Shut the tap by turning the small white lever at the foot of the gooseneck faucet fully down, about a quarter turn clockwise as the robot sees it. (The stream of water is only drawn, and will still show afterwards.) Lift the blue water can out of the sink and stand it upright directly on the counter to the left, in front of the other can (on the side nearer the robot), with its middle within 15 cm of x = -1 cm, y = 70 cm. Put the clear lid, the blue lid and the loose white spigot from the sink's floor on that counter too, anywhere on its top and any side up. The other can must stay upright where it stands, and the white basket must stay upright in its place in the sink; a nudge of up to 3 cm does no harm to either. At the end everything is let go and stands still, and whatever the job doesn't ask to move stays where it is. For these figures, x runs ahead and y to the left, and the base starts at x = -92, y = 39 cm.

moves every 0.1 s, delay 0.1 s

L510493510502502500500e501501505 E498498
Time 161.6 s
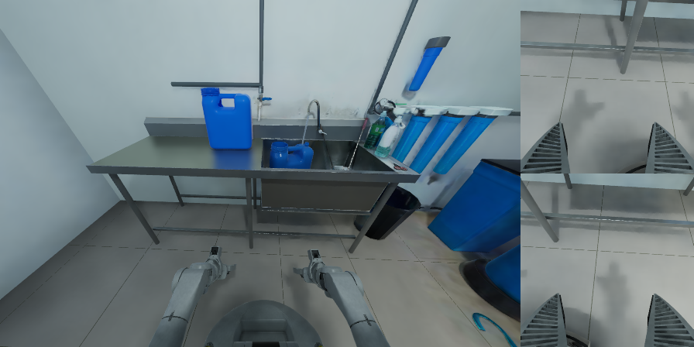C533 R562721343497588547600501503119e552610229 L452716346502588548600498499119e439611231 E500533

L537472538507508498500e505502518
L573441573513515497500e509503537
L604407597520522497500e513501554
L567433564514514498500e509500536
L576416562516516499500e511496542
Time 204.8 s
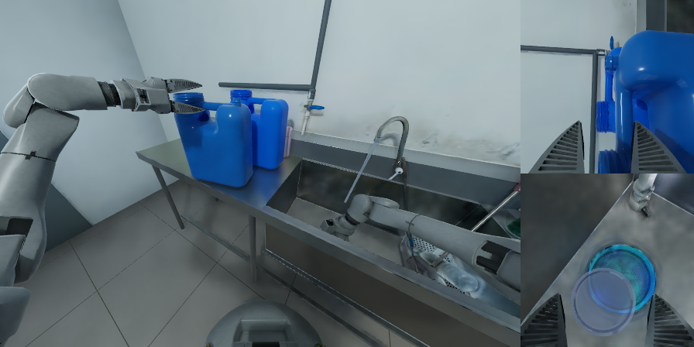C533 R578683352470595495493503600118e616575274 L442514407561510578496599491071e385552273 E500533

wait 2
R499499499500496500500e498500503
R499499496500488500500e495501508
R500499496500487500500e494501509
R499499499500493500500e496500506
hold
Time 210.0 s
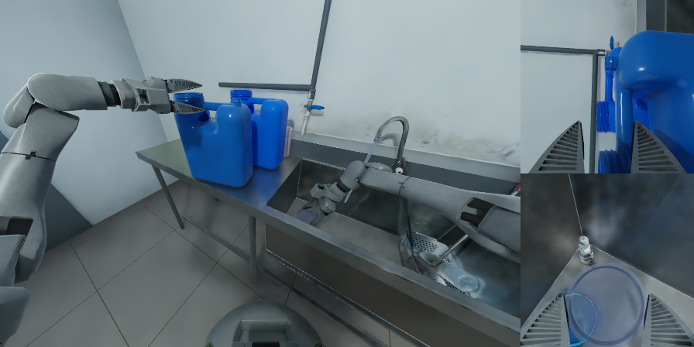C533 R558647381455589506506496600109e614560290 L442514407561510578496599491071e385552273 E500533

R459394520499510510500e502459519
R466406506497508508500e502461515
R471422497497505506500e501466511
R479442493497503504500e501473507
R488465494498502502500e501483504
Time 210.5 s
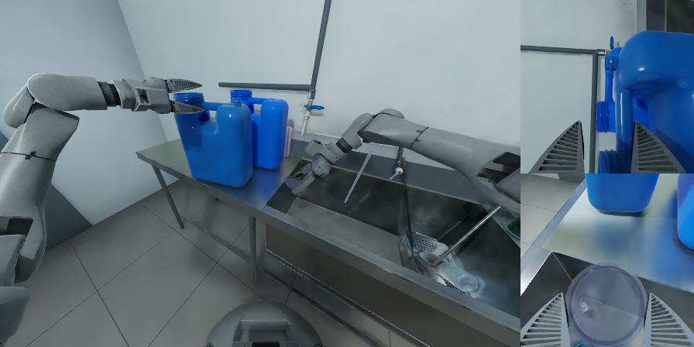C533 R539601385442581509520504598109e615543298 L442514407561510578496599491071e385552273 E500533

R496486498e501493501
R500498499
hold
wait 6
R490503500e496501504
R465508500500497498500e484502515
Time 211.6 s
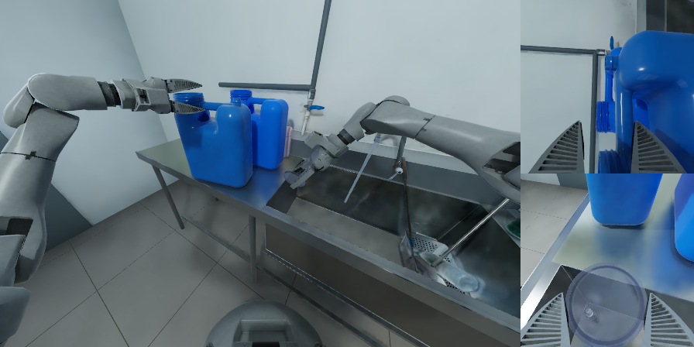C533 R536595384441580509522505597109e614539301 L442514407561510578496599491071e385552273 E500533

R436515496499494496500e468502529
R418519490499493494500e456502535
R416518484500492493500e452501533
R428515480501492494500e456501526
R452509484501494496500e470500516
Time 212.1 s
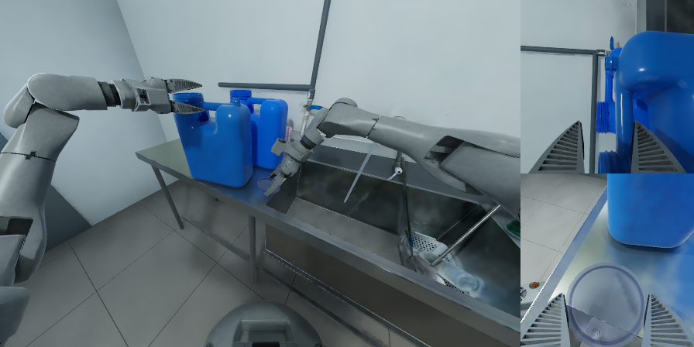C533 R506603380448586504514504599109e599540312 L442514407561510578496599491071e385552273 E500533

R478504491501497498500e486500507
R493500498
hold
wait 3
R499505500
R500510500
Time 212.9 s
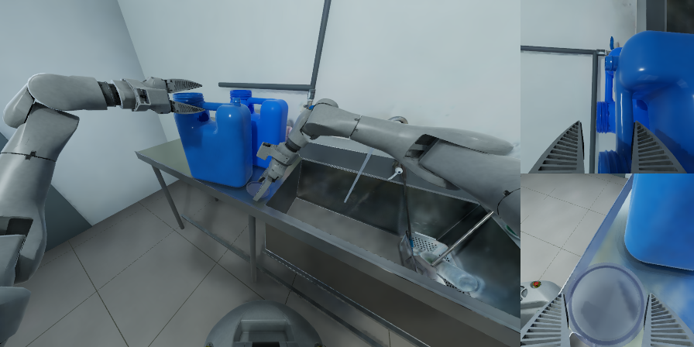C533 R497605377451587503510502599109e593540315 L442514407561510578496599491071e385552273 E500533

R500513500
R500512501
R501511501
R502507502500500499514
R502504502500500499511
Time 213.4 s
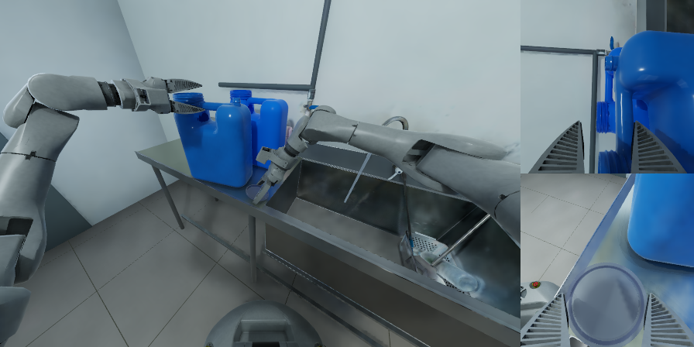C533 R496610377450587502510503599111e593543315 L442514407561510578496599491071e385552273 E500533

R501501502500500500507
R502501502
R502501502
R502501502
R501495501
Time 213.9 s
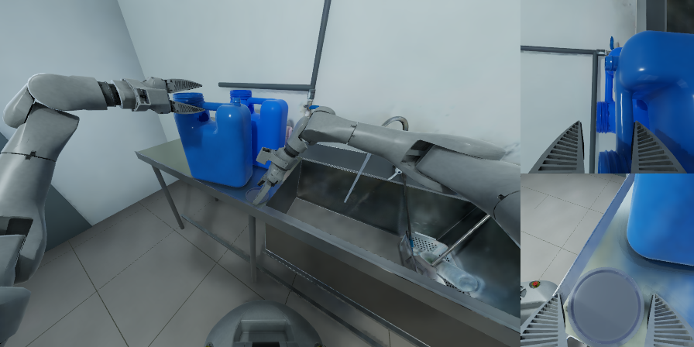C533 R496610377450587502510503599118e592543315 L442514407561510578496599491071e385552273 E500533

R501488500
R501484501
R500483501
R499482500500500500460
R499482500500500500460
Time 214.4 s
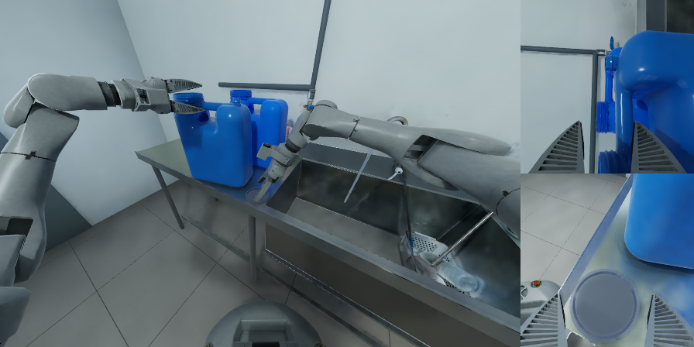C533 R497606377451587502510503599109e592540315 L442514407561510578496599491071e385552273 E500533

R498488500500500501460
R498494499500500501469
R498497498499500500478
R498498498
R498498498
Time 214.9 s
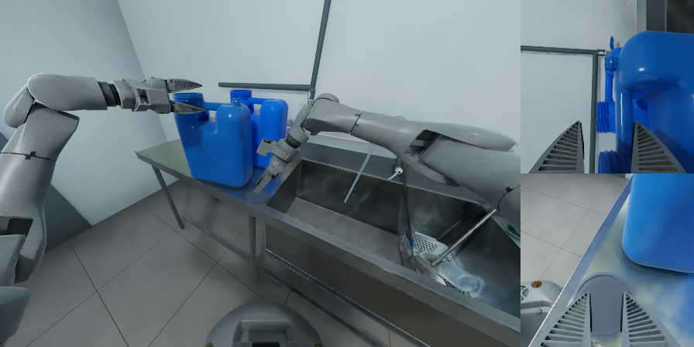C533 R497602378451587503510503599042e592538316 L442514407561510578496599491071e385552273 E500533

R499500498
R499500498
hold
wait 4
R512496515502503501500e508499496
R545487551508511503500e525493489
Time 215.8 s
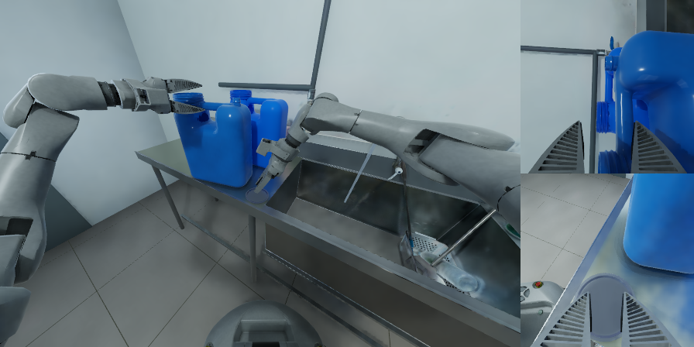C533 R497602378451587502510503599042e593537315 L442514407561510578496599491071e385552273 E500533

R587473590515521506500e543487478
R620458605519526507500e550484470
R581469564513517504500e531489480
R574468549511515504500e525491480
R564472540510512504500e520493483
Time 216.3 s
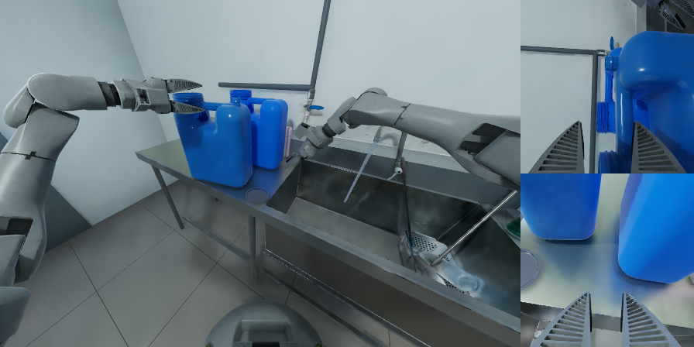C533 R535590413450579535540485590042e608533307 L442514407562510578496599491071e385552273 E500533

R544481526507508502500e513496489
R511493506
R501498501
hold
hold
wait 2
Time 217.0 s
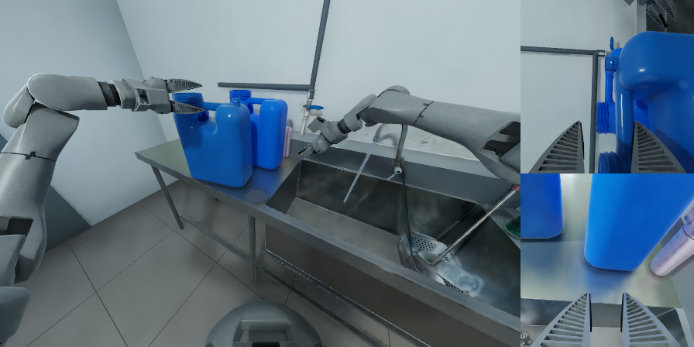C533 R548584422451575545548480585042e613532303 L442514407561510578496599491071e385552273 E500533

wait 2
R504525496497501499500e501506499
R517589482490505497500e503522493
R534662455482509494500e507540484
R526616463487507495500e505529488
R533627441485508494500e506531483
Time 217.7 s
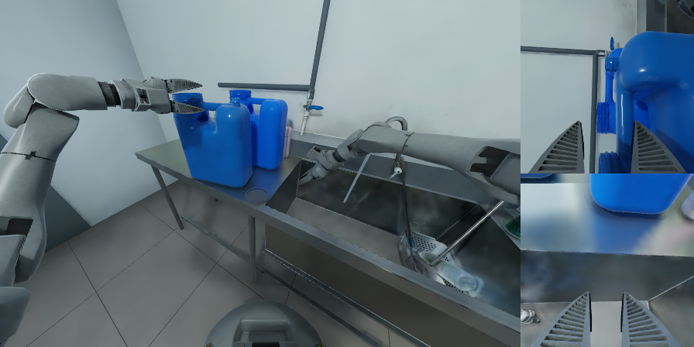C533 R556623412459583537554489584042e615541299 L442514407561510578496599491071e385552273 E500533

R524588456490505496500e505521487
R537619422484507493500e506528480
R544626407484509492500e507530476
R531589427487505494500e505521482
R516541461494502497500e503511490
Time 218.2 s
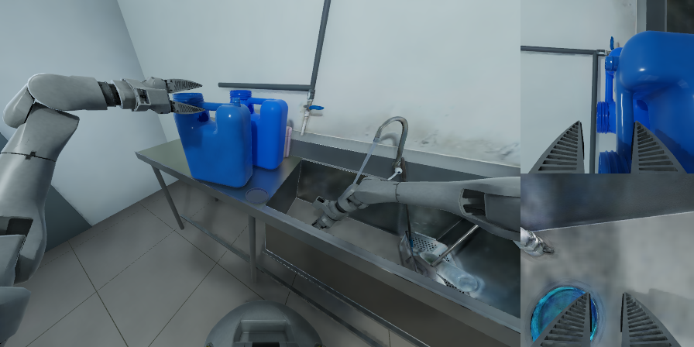C533 R574678377473594520564502577042e617553291 L442514407562510578496599491071e385552273 E500533

R508519483e502504495
R504510490
hold
hold
hold
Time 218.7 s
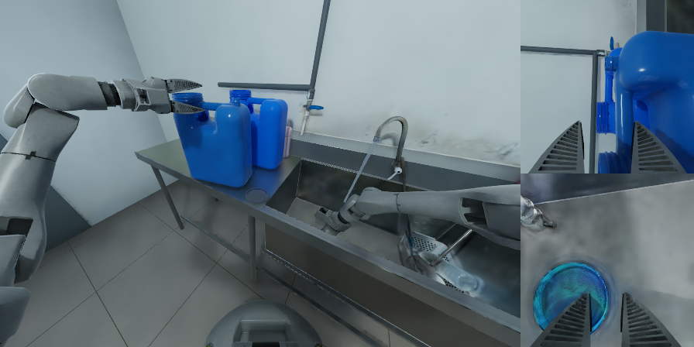C533 R577686370475595517565503576042e618556289 L442514407561510578496599491071e385552273 E500533

R500506500
R500512500
R500516499
R499516499
R499514499
R499513499
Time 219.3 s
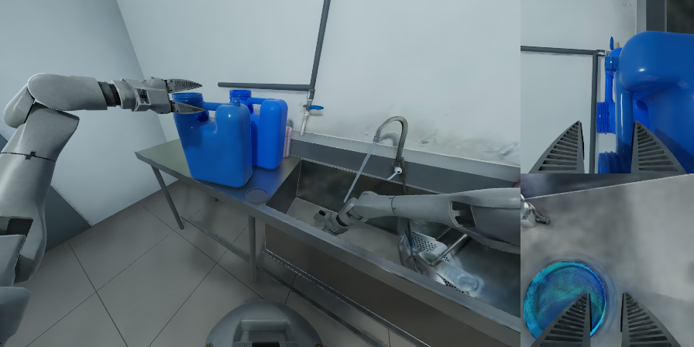C533 R577691371475595517565503576042e616558290 L442514407561510578496599491071e385552273 E500533

R499511499500500500500
R499510498
R500509499
R500508500
R499505501501500500460
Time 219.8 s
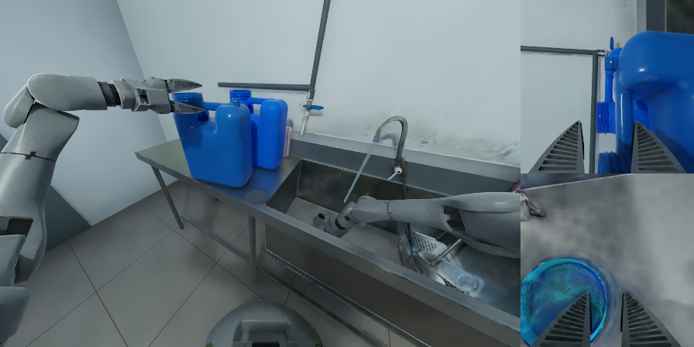C533 R577696370475595517565503576042e614561290 L442514407561510578496599491071e385552273 E500533

R499502501501500500460
R499500501500500500477
hold
hold
hold
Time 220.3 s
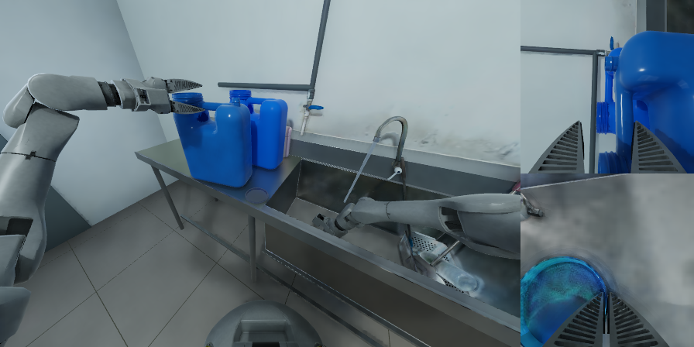C533 R577697370475595518565503576004e614562290 L442514407561510578496599491071e385552273 E500533

R501494499
R501488499
R501484500
R502483502
R502489502
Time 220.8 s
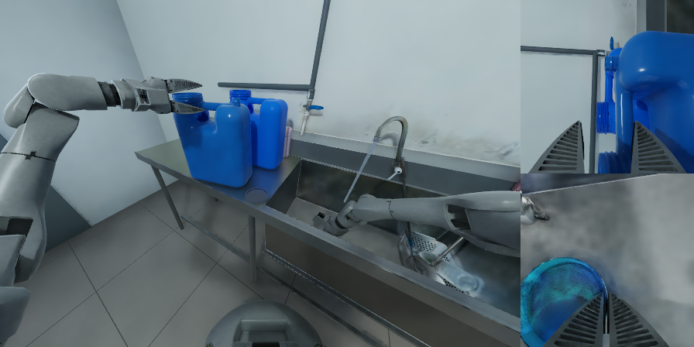C533 R577693370475595517565503576003e615560290 L442514407561510578496599491071e385552273 E500533

R501495501
hold
hold
hold
R500496504e499497503
R496487513499503499497e494491513
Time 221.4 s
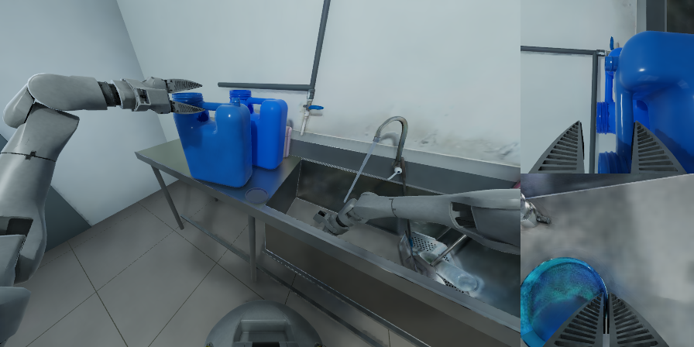C533 R577691370475595518565503576003e615557291 L442514407561510578496599491071e385552273 E500533

R492472526497506498497e486483526
R489454541497507497497e479472537
R489435551498508496497e474459543
R488415556499509495497e469446544
R490396559500510494497e465435540
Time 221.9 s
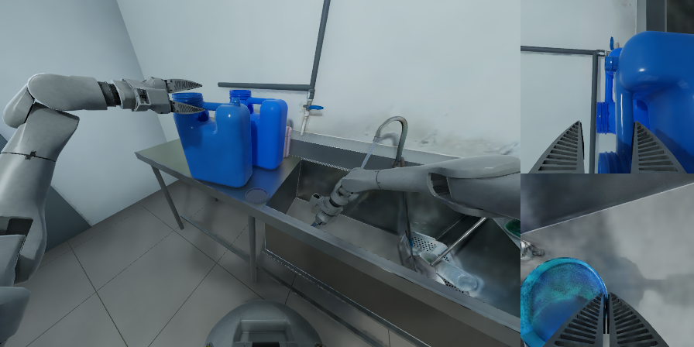C533 R574672383481597513575505566003e607545303 L442514407561510578496599491071e385552273 E500533

R491382556502510494497e464428532
R490374550505510494497e465425521
R490376540506510495497e468428511
R490388530507509496497e471437503
R490410520506506497497e478451498
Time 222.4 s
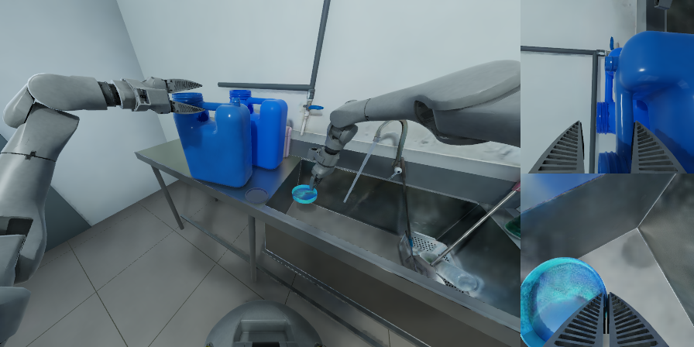C533 R569618404493598518587497550003e592513316 L442514407561510578496599491071e385552273 E500533

R495442511504503498497e486470497
R497474505e494487498
R499493501
hold
hold
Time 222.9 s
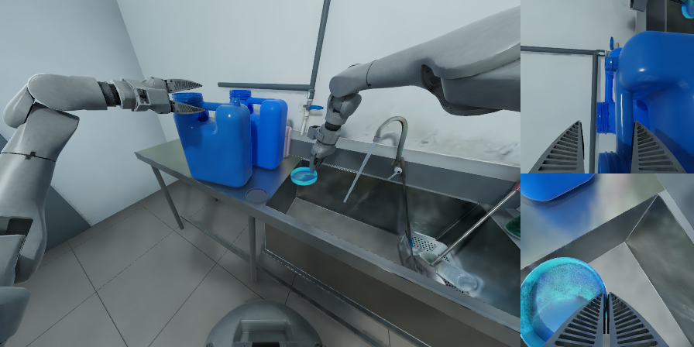C533 R567598408495597523589493546003e585502315 L442514407561510578496599491071e385552273 E500533

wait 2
R457506511503496504497e489506505
R374516523507488513497e468519515
R396515517506489511497e474517512
R419515505503492508497e479515508
R455507504502496505497e487510505
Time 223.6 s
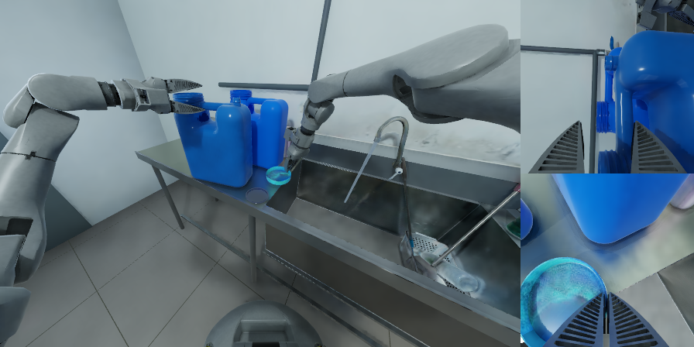C533 R533602413481594528583501555003e578506319 L442514407561510578496599491071e385552273 E500533

R477504501501498503497
R499501502
R498500500
R497500500
R497500501
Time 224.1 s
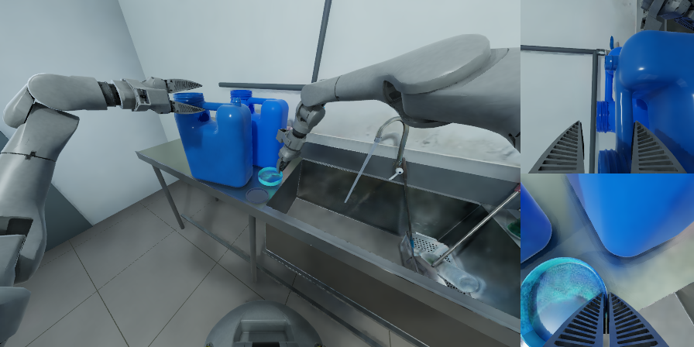C533 R525603414477593529582503557003e576508320 L442514407561510578496599491071e385552273 E500533

R498500501
hold
hold
R500505500
R500511500
R501514500
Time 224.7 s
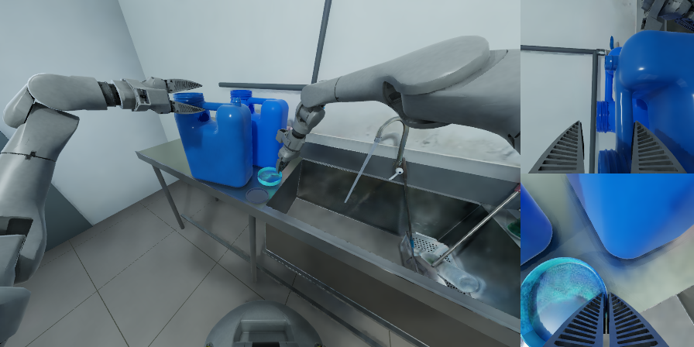C533 R524604414476593529582503557003e576508320 L442514407561510578496599491071e385552273 E500533

R501514499
R502511499
R502507499500500499540
R502503499500500499540
R501502499499500500529
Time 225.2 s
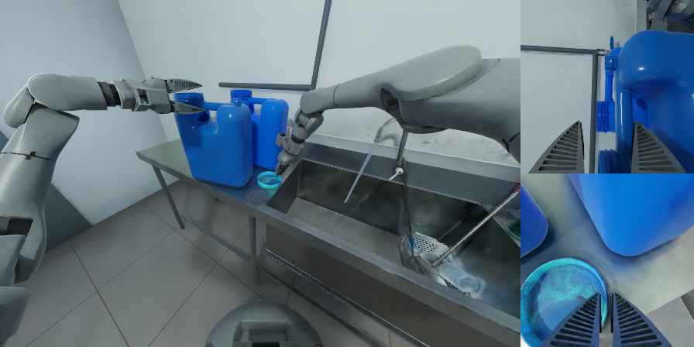C533 R524608414476593529582503557025e576510320 L442514407561510578496599491071e385552273 E500533

R501502499499500500507
R503502499
R505502499
R503502499
R502501500
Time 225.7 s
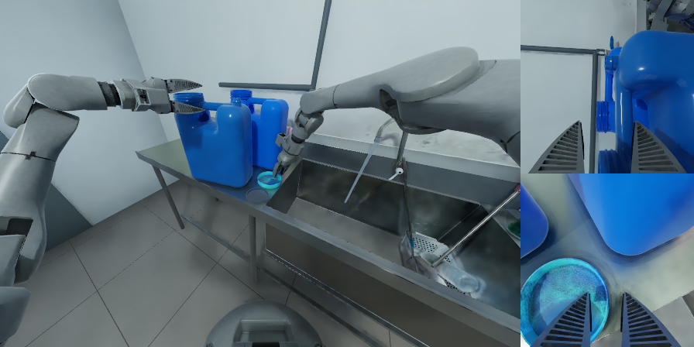C533 R524609414476593529582504557043e576511320 L442514407561510578496599491071e385552273 E500533

R501494500
R501488500
R501484501
R500483502
R500482502501500500519
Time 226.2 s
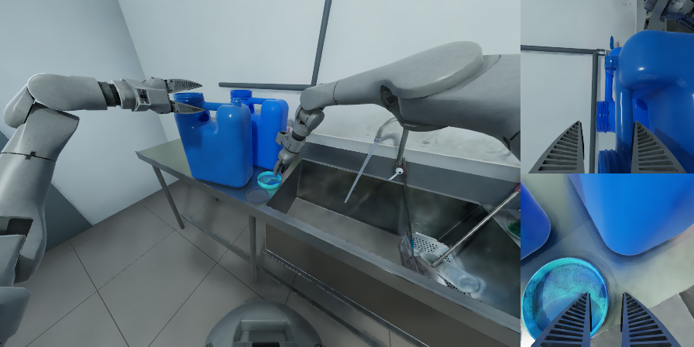C533 R524605414477593528582503557043e575509320 L442514407561510578496599491071e385552273 E500533

R499482501501500500519
R499487501501500500510
R498493500
R497497500
R497497500
